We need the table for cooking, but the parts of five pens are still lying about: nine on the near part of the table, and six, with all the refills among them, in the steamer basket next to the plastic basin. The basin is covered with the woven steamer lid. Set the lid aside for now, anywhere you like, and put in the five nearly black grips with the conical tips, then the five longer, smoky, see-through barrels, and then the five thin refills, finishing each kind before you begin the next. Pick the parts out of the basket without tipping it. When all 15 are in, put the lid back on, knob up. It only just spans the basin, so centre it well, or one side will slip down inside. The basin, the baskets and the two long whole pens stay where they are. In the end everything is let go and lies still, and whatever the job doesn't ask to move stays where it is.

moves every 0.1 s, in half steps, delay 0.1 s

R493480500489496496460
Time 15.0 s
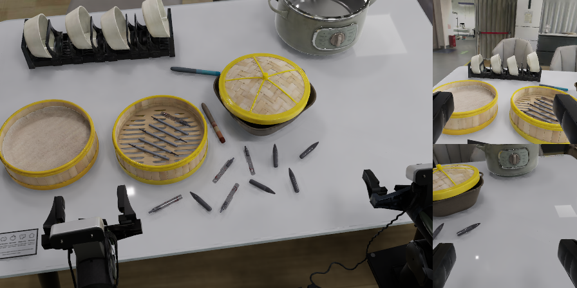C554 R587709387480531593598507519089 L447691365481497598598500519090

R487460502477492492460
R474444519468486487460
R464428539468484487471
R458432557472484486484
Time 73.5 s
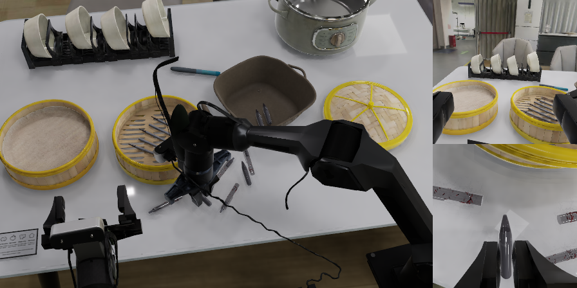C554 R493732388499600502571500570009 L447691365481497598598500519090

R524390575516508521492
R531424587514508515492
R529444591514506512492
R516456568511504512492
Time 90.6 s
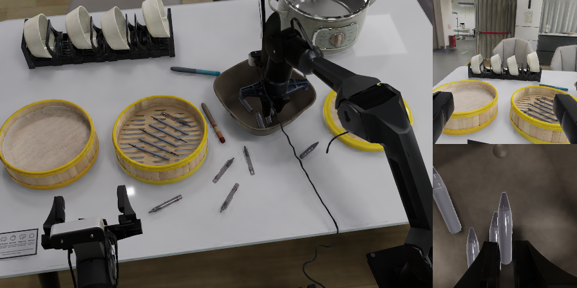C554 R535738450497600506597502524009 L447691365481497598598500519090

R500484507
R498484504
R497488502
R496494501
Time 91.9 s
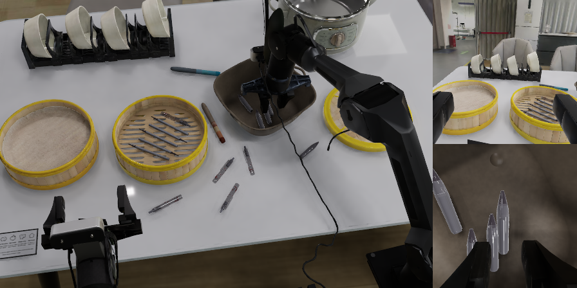C554 R535735451496600508597502523024 L447691365481497598598500519090

R502486499502494499500
R502472499504490499500
R502460496506476498500
R502452493508464497500
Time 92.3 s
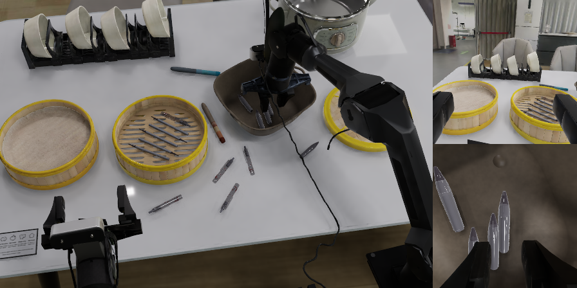C554 R535733451495599510596502527024 L447691365481497598598500519090

R506448485508456494500
R512450479508452491500
R516454471504452489500
R518458467506450488500
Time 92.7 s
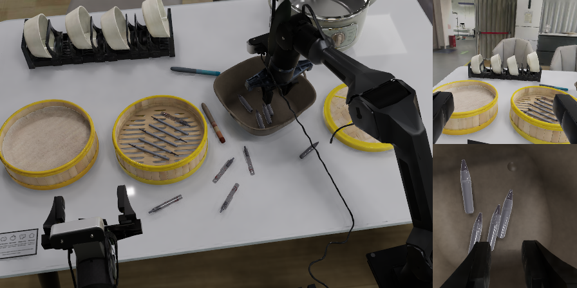C554 R536724450493599513588500548024 L447691365481497598598500519090

R523468460503450488500
R526476455502450486500
R526486455502452486500
R525494456502452486500
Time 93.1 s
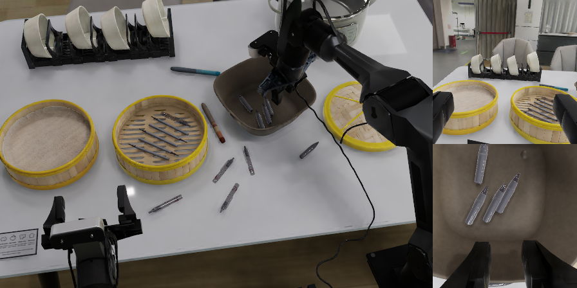C554 R540717444494599513572495570024 L447691365481497598598500519090

R523502458503452488500
R523508458503450488500
R523514458503450488500
R523518458502450486500
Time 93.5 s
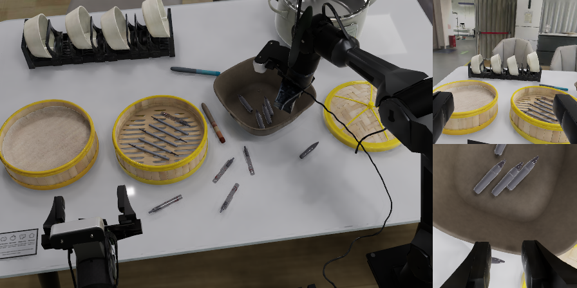C554 R545715437495599513550491586024 L447691365481497598598500519090

R522526459502450486500
R522530459502450486500
R521536462503450488500
R522542463503450488500
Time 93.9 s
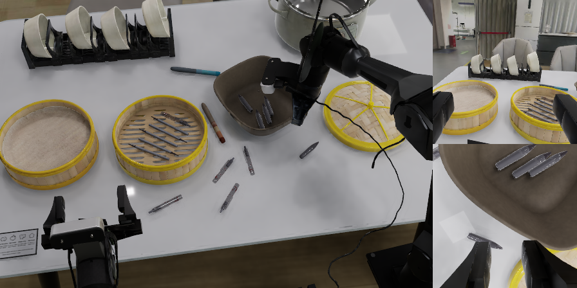C554 R549717430496599514525488596024 L447691365481497598598500519090

R519548468502450486500
R517554470502450486500
R514556475502450486500
R512558479500450487500
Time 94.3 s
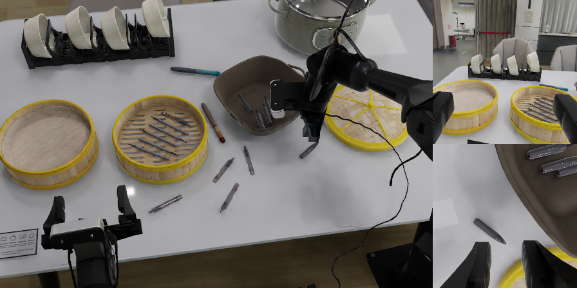C554 R552721425496599515498485599024 L447691365481497598598500519090

R508558484499450486500
R508556487499452486500
R506546491499466488500
R504546492499468488500
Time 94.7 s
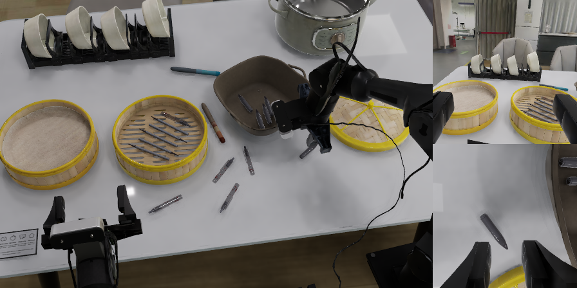C554 R554726423496599516472483595024 L447691365481497598598500519090

R504546492499468488500
R506546491498468487500
R506546491498466487500
R504546492495464486500
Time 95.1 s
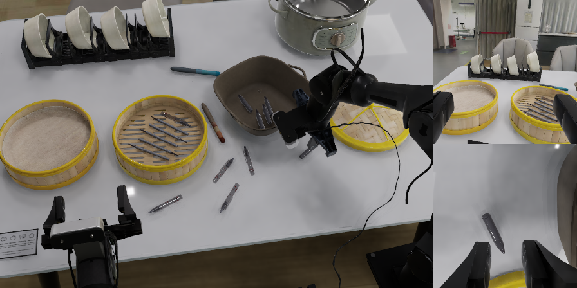C554 R554729423496598518457482588024 L447691365481497598598500519090

R504546492495466486500
R506546491496462485500
R504548489495458484500
R504544489495468486500
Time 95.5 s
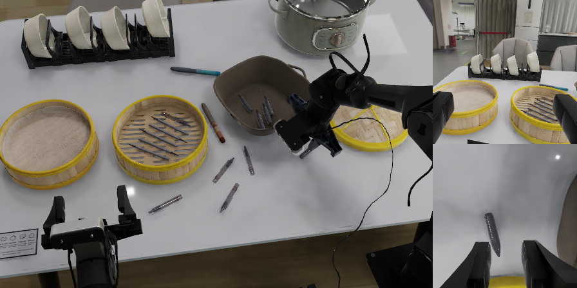C554 R554731423496598519440482578024 L447691365481497598598500519090

R506538491494480489500
R506534491494492492500
R506534491492496493500
R506534491492496493500
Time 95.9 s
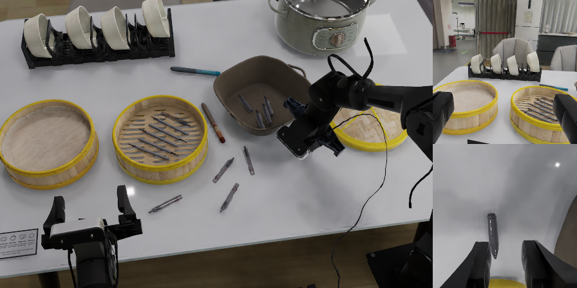C554 R554731423497598520432483572024 L447691365481497598598500519090

R506534491492496493500
R506528491494498495500
R502516493
R502506496
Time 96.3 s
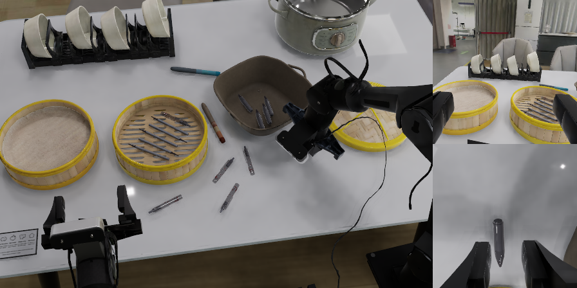C554 R554735422498599517431487571024 L447691365481497598598500519090

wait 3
R506508501498500497500
R508514501
R508514501498498497500
R504514502498498497500
